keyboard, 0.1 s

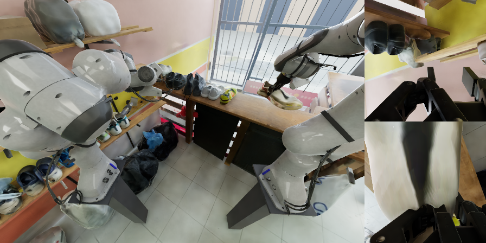R 610 496 797, -9 96 28, -90 4 -44, 19. L -228 404 844, -19 49 85, -98 -14 -14, 44. Camera 716, -1 69 72, 100 2 0

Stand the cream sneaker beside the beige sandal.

R> a23 r3 q6 l1 x18 L> d26 r5 s6 k1 e4
